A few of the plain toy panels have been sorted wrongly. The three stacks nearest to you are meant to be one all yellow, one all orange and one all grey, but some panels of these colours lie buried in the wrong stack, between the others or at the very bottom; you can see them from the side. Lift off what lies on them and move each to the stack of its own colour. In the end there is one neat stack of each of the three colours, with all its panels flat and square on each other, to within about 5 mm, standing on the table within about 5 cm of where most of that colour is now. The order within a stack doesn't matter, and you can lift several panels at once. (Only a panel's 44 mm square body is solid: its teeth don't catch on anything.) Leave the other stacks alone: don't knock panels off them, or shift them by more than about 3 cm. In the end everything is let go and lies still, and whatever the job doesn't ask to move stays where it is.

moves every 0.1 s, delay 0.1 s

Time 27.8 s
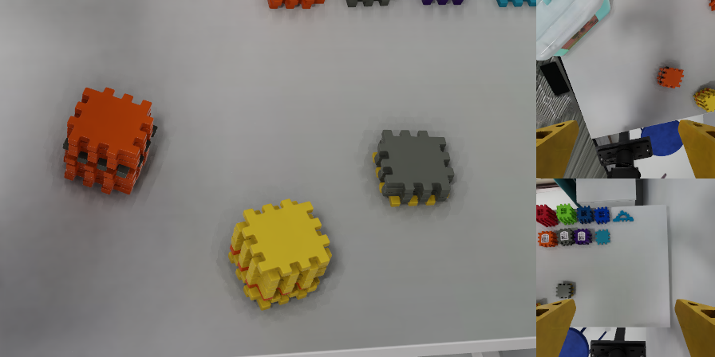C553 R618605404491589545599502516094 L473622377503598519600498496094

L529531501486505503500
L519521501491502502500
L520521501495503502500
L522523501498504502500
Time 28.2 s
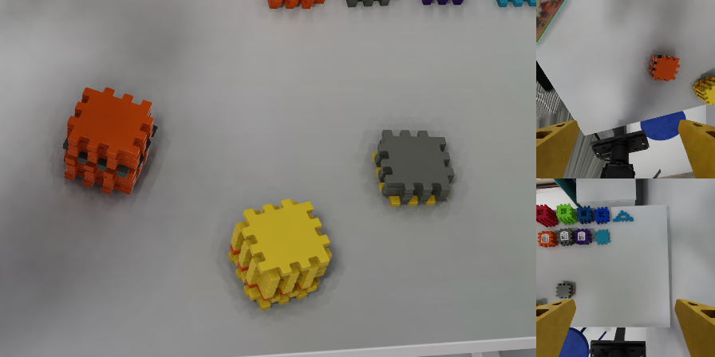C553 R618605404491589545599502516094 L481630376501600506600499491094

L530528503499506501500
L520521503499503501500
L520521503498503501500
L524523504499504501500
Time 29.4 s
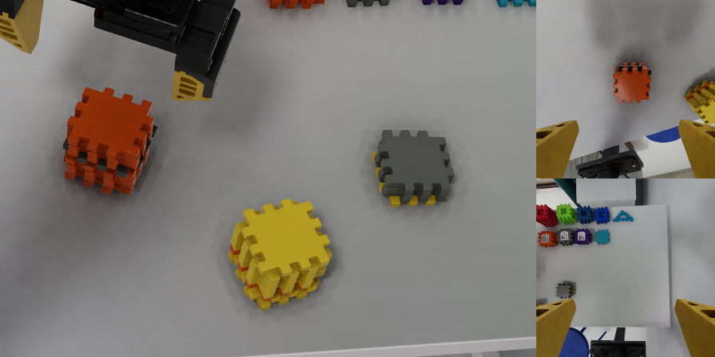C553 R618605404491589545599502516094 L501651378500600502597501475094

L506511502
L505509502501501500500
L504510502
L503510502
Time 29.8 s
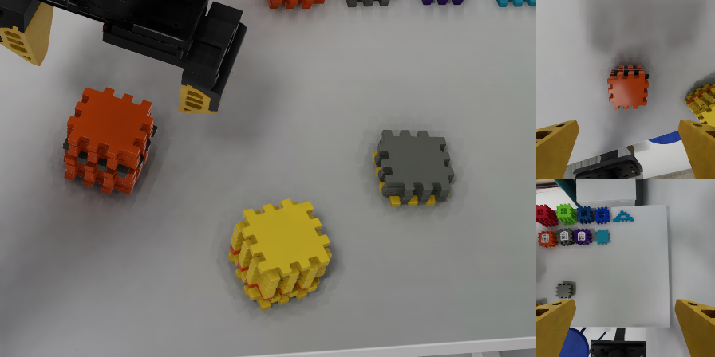C553 R618605404491589545599502516094 L502654378500600502597501475094

L503508501
L503506501
L503504501
L503503502
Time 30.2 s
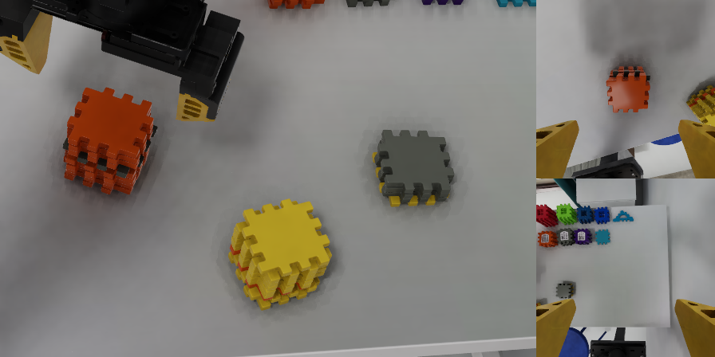C553 R618605404491589545599502516094 L502656378500600502597501475094

L504503502
L503502502
L502502501
hold
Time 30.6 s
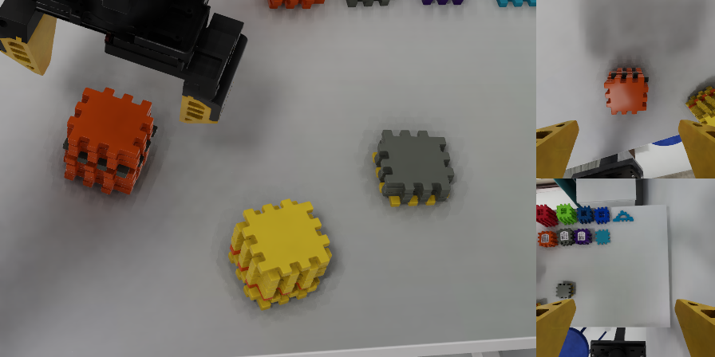C553 R618605404491589545599502516094 L503656378500600502597501474094

hold
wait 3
L500502501
L499503502500501500500
L498511503
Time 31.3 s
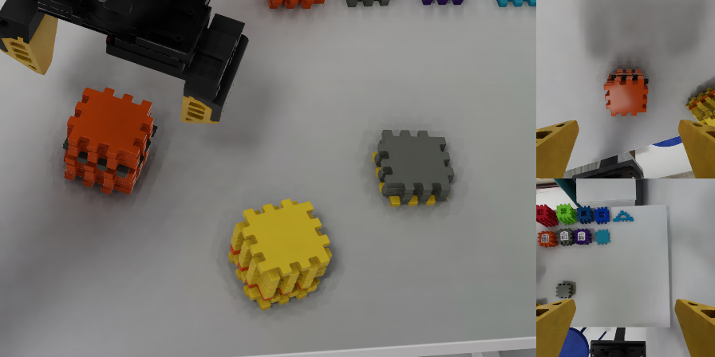C553 R618605404491589545599502516094 L503657379500600503597501474094

L497517503
L497522501
L497521500
L497515499
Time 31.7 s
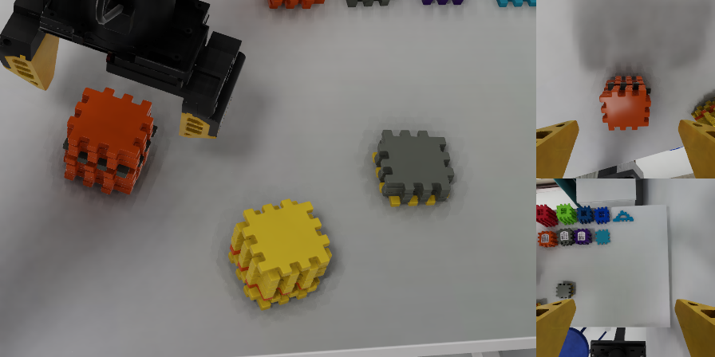C553 R618605404491589545599502516094 L503664379500600503597501474094

L497511500
L497510501
L497510501
L497507500
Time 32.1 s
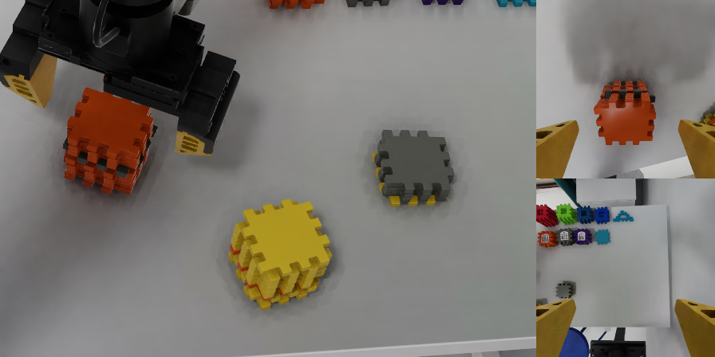C553 R618605404491589545599502516094 L503668379500600503597501474094

L498506500
L498506501
L498507501
L497507500499501501478
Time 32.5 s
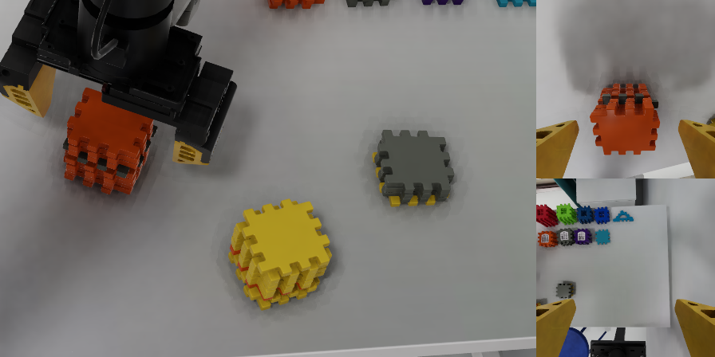C553 R618605404491589545599502516094 L503670379500600503597501474094

L497505500499501501478
L497503501500501500489
L498501501
L498500501
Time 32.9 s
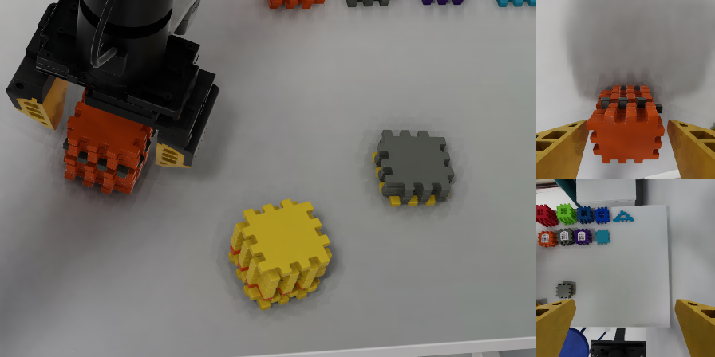C553 R618605404491589545599502516094 L503671379499600502597501474073

L498499501
L498499502
L499499501
hold
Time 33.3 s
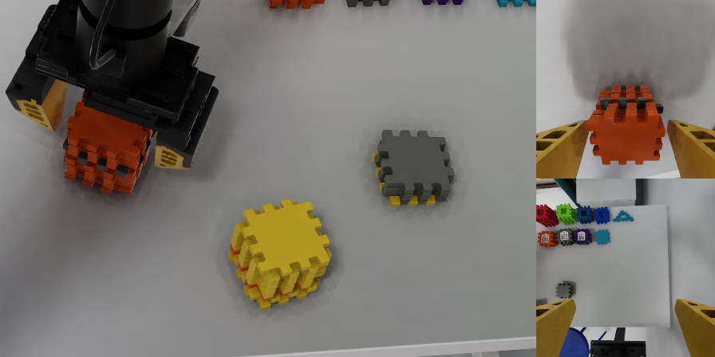C553 R618605404491589545599502516094 L503671379499600502596501473073

hold
hold
hold
hold
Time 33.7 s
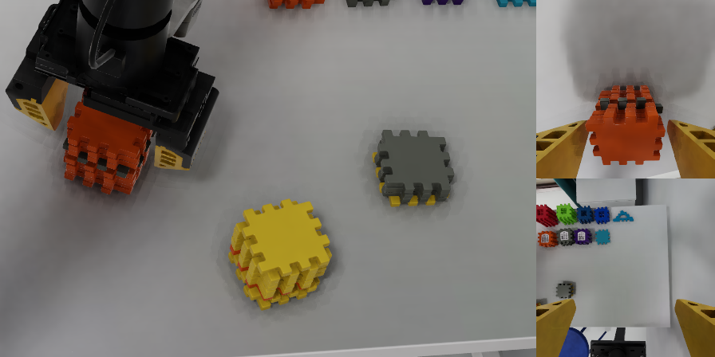C553 R618605404491589545599502516094 L503671379499600502596501473073

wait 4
L500498501
L500497501
L501497501
L501497500
L501497500
L501497500
L501497500
L501497501
L501498500
L501498501
L501498501
L501498501
L501498501
L501498501
L501498501
L502497501
L503497501500500499500
L503497501500500499489
L503497502500500499489
L503497502501500499495
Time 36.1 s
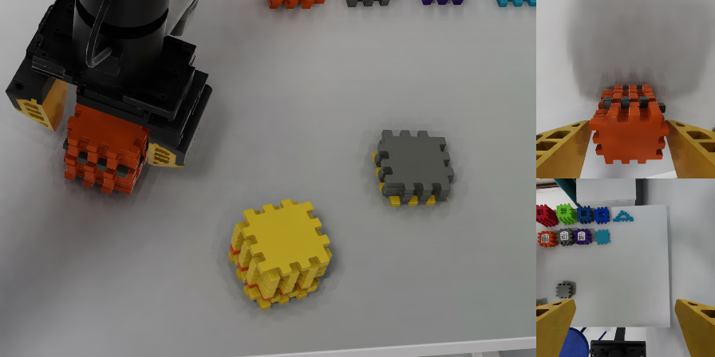C553 R618605404491589545599502516094 L502671379499600502596502473063

L503497503
L503498502
L503498502
L503498501500500499476
L502499501500500499476
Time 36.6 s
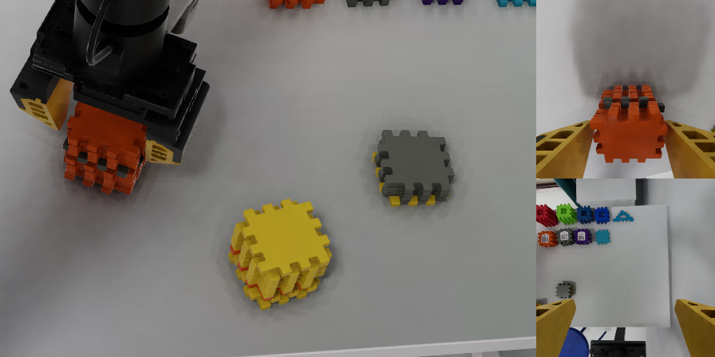C553 R618605404491589545599502516094 L503671379499600503596501473048

L502500500500500499488
hold
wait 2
L501495501500500500506
L502489504501500499500
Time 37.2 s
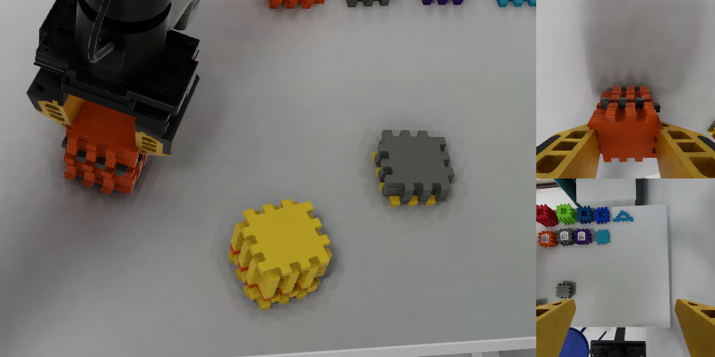C553 R618605404491589545599502516094 L503670379500600502596501473044

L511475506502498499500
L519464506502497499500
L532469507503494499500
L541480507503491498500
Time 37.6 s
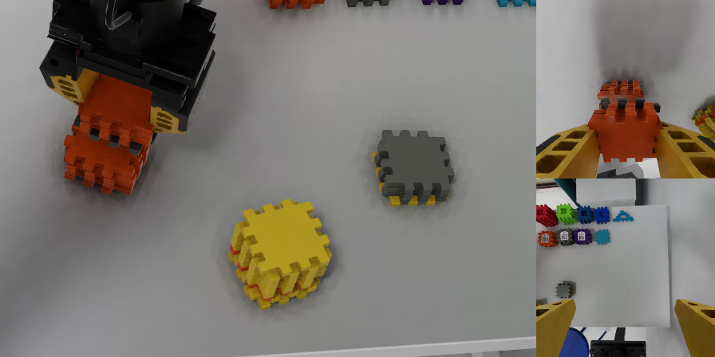C553 R618605404491589545599502516094 L510659381502600504597500475044

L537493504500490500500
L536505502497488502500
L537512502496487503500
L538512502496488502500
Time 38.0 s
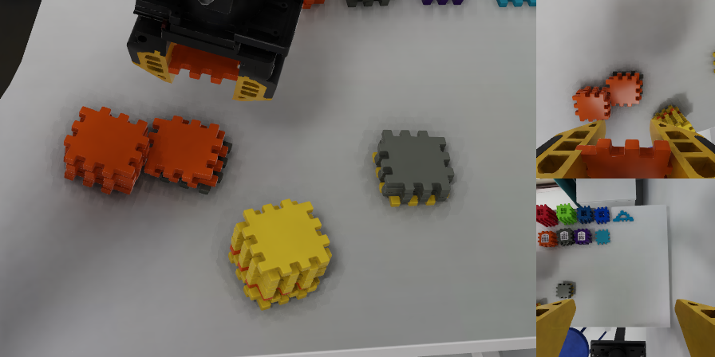C553 R618605404491589545599502516094 L523656382503600505599498483040

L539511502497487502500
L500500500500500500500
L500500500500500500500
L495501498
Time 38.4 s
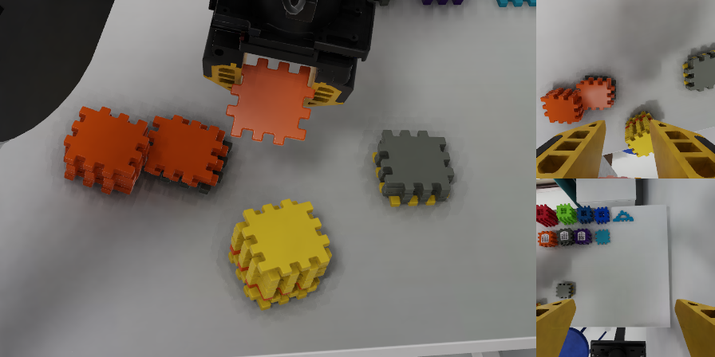C553 R618605404491589545599502516094 L528655382503600504599497487040

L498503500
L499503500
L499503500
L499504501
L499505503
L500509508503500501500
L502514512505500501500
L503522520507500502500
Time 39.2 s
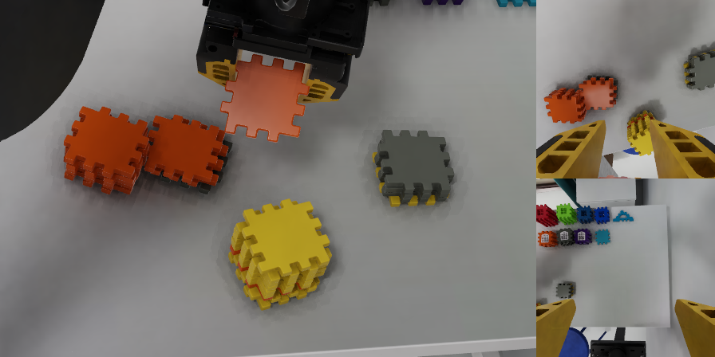C553 R618605404491589545599502516094 L531655385507599509599494487040

L500531523508500504500
L497540525508499506500
L494547525508499508500
L493546524508499509500
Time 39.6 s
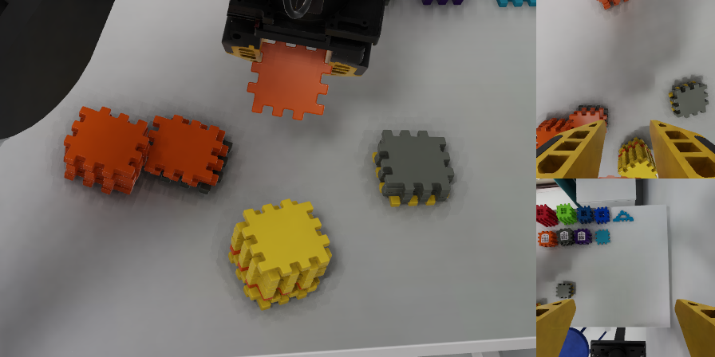C553 R618605404491589545599502516094 L535660393510597521599493487040

L491542522507499509500
L489537516505499509500
L488534512503500508500
L488533510502500508500
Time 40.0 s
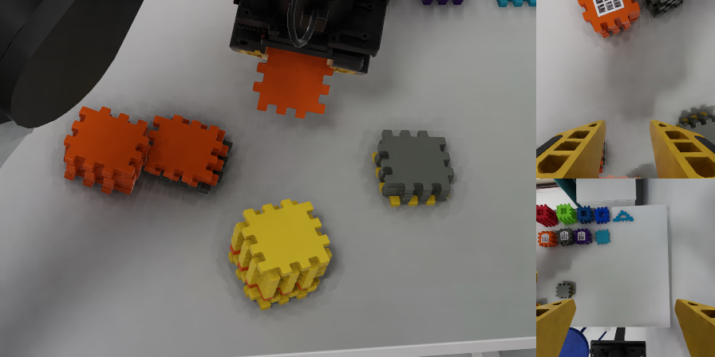C553 R618605404491589545599502516094 L536666400509595530599495487040

L488532509502499507500
L487532507501499508500
L486531504500499508500
L486531503499499507500
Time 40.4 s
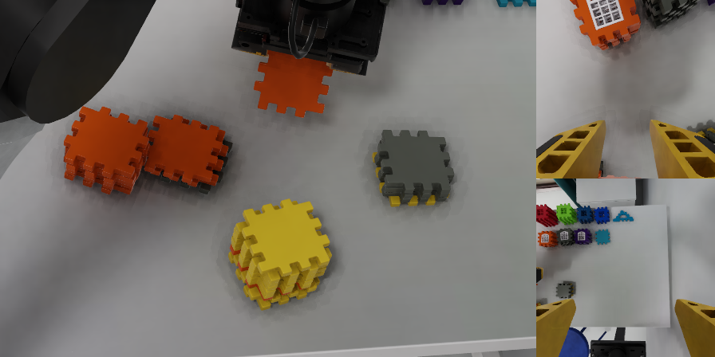C553 R618605404491589545599502516094 L537669403508594534599497486040

L487530502499499507500
L487529500499499507500
L486528499498499507500
L486528498498499506500
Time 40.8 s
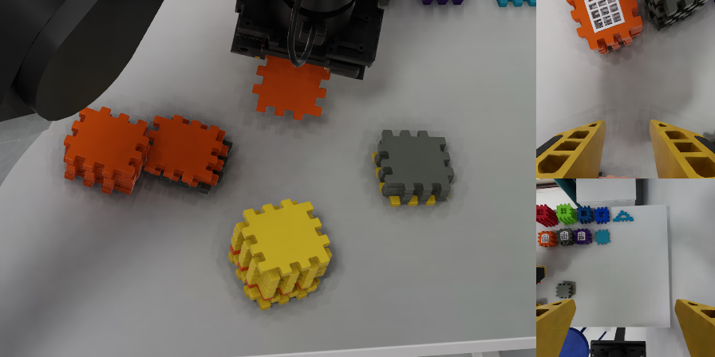C553 R618605404491589545599502516094 L537671404507593535599497487040

L487526498498500506500
L487525498498500506500
L487524498498499506500
L487523498498499506500
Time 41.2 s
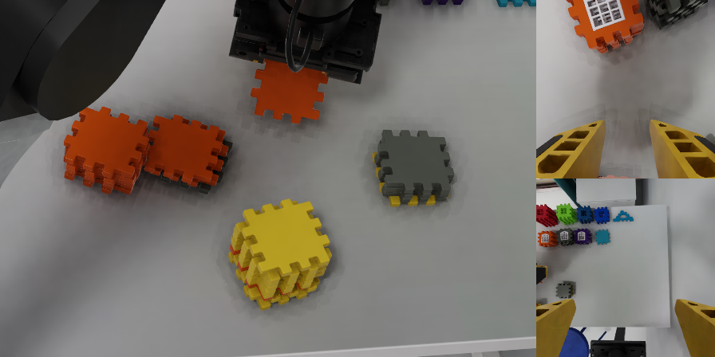C553 R618605404491589545599502516094 L537672404508593535599497486040

L486523497497499506500
L486523497497499506500
L488520498498499506500
L493511499499500504500
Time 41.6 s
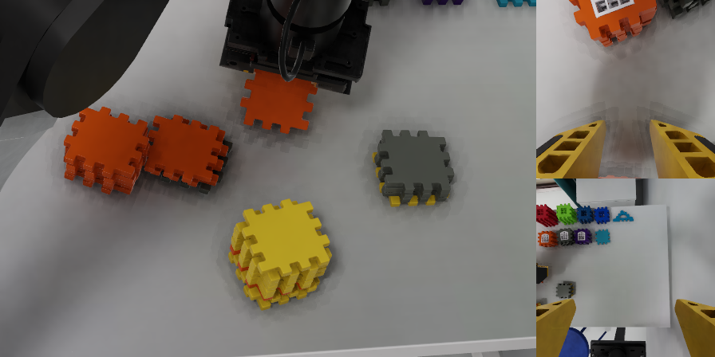C553 R618605404491589545599502516094 L534677403503594533599501487040

L498503501
hold
hold
hold
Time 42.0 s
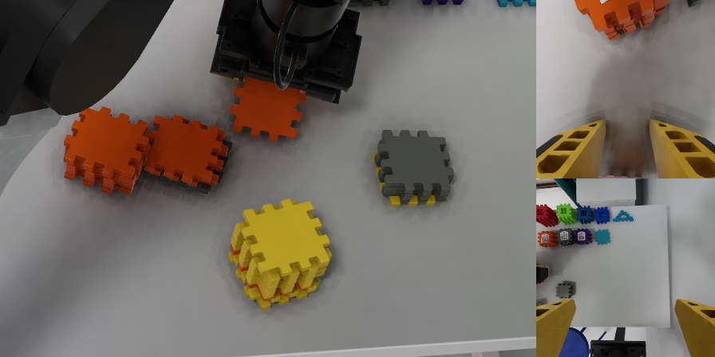C553 R618605404491589545599502516094 L533678404502594533599502487040

L500500500500500500514
hold
L501500500500500499496
L501500499500500499491
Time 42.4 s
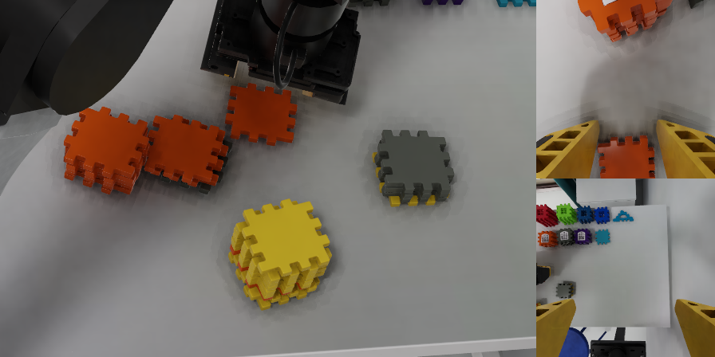C553 R618605404491589545599502516094 L533678404502594534599503487049

hold
hold
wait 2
L500500498499500500507
L500500498499500500507
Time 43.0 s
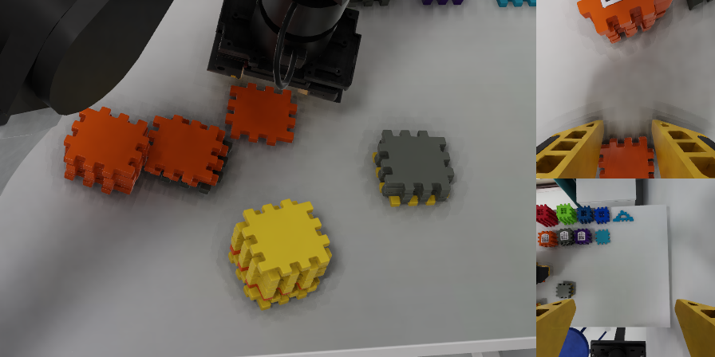C553 R618605404491589545599502516094 L533678404502594534599503487047

hold
hold
hold
hold
L501500499499500500513
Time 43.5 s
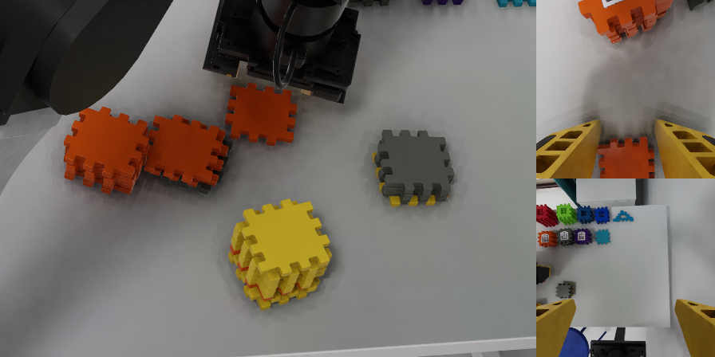C553 R618605404491589545599502516094 L533678404502594534599503487050

L501500499499500500513
L501500499500500500522
L501500500500500499516
L501500500500500500508
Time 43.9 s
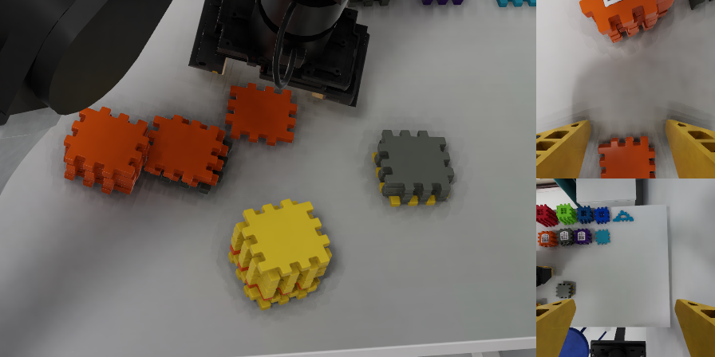C553 R618605404491589545599502516094 L533678404502594534599503487077

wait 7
L501497500
L501495500
L500490500
L501485500499500499500
L501482497496499499500
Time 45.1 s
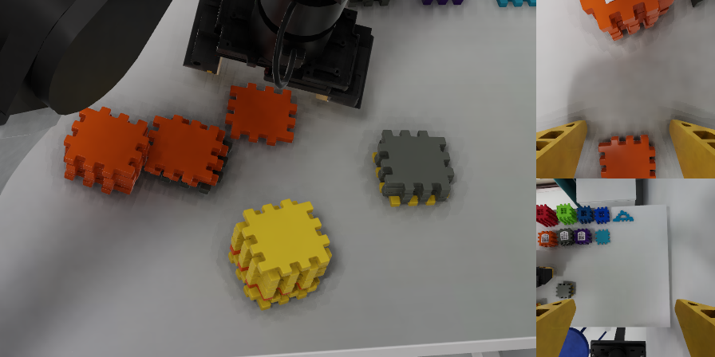C553 R618605404491589545599502516094 L532678403501595532599504487077

L503479495494498498500
L507480495492497497500
L508483495490496496500
L508490493488495496500
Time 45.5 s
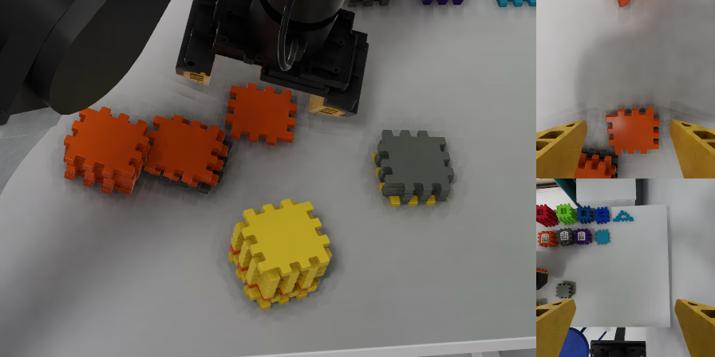C553 R618605404491589545599502516094 L531674397497598518599505488077

L506495492488495496500
L506495498493495496500
L506496502495496496500
L505496503496496496500
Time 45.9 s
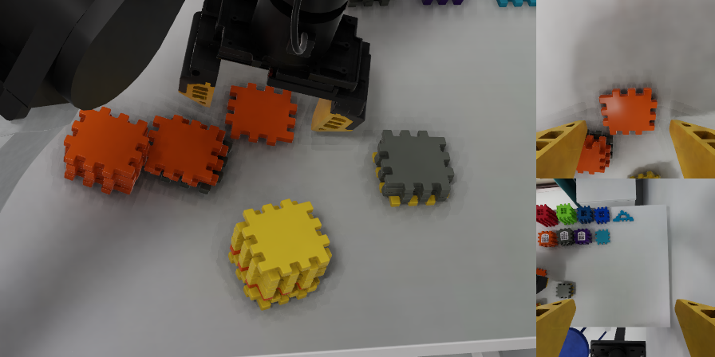C553 R618605404491589545599502516094 L531675392496600504599504491077

L504496504498497497500
L503498506500497497500
L504499509502498497500
L503501509502498497500
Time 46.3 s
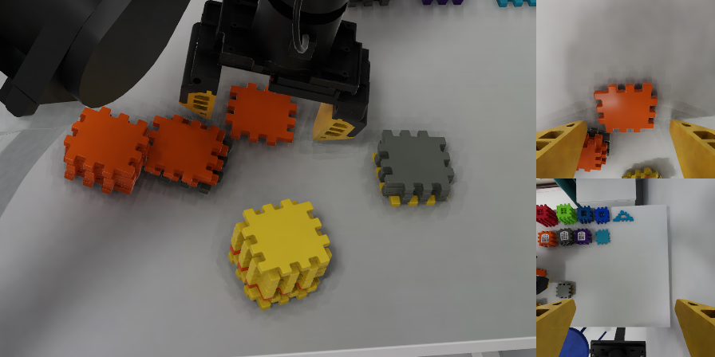C553 R618605404491589545599502516094 L531676391497600500600503492077

L502503509502498498495
L502504509502498498495
L501502508502498498500
L501501508502499498500
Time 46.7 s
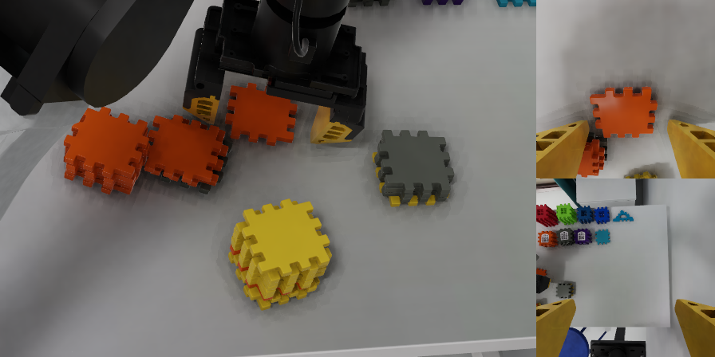C553 R618605404491589545599502516094 L532678391497600500600503492073

L500499507503499498500
L500499507502499499500
L499499506
L499499505
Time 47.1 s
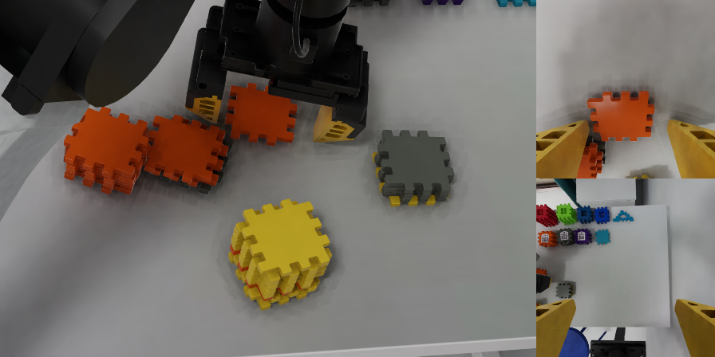C553 R618605404491589545599502516094 L532678392498600500600502493073

L499499505
L500499504
L500499503
L501499503
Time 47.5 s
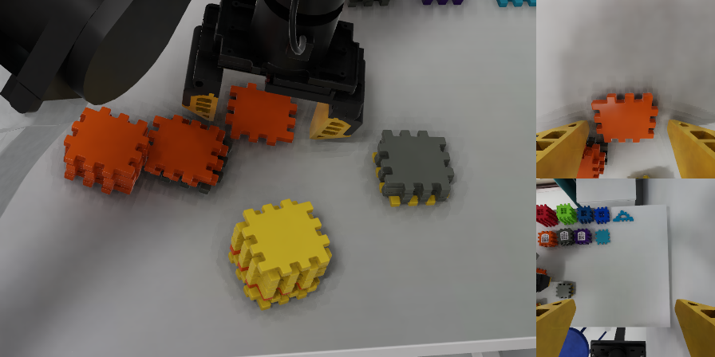C553 R618605404491589545599502516094 L532678392498600501600502493073

L501499502
L501499502
L501499502
hold
hold
L501499501
L501499501
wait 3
L499499502501500500500
L498498503502500501500
L498498502502500501489
L498499501501500501489
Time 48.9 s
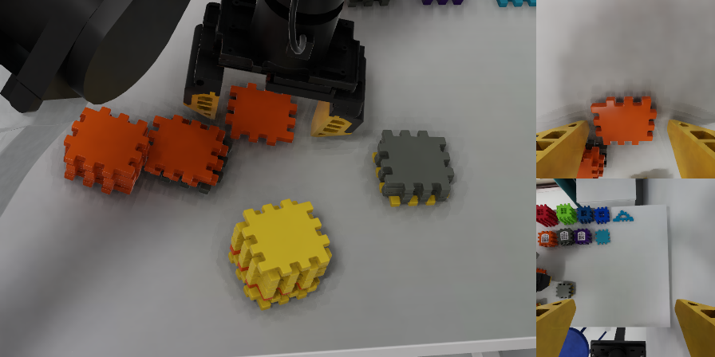C553 R618605404491589545599502516094 L532678393499600501600502493068

L498498501501500501494
L498498501
L498498501
L498499501
L498499500501500501476
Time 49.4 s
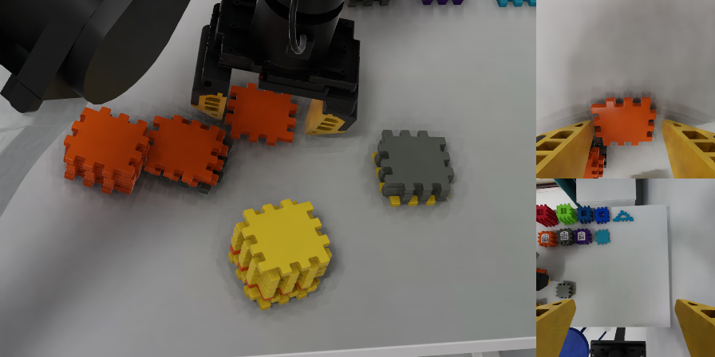C553 R618605404491589545599502516094 L532678393498600502600502493063

L498499500501500501476
L499499500501500501488
hold
hold
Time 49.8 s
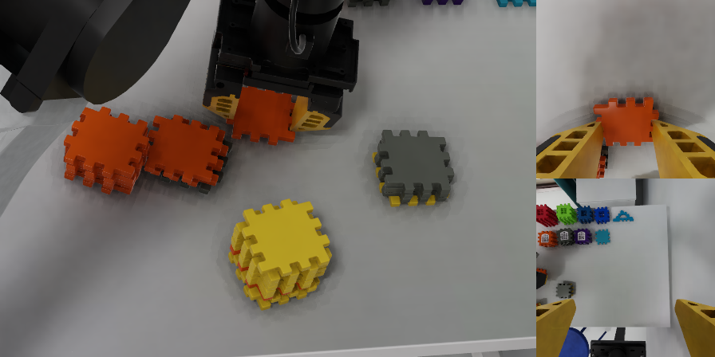C553 R618605404491589545599502516094 L531678394497600503600503493043

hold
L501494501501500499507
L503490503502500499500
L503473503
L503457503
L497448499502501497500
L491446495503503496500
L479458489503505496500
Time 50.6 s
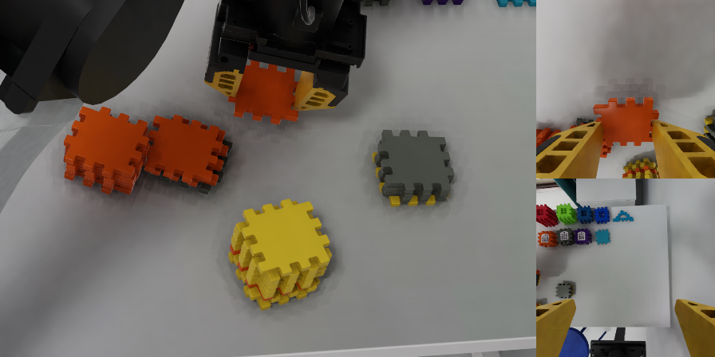C553 R618605404491589545599502516094 L529666392496600503600504493042

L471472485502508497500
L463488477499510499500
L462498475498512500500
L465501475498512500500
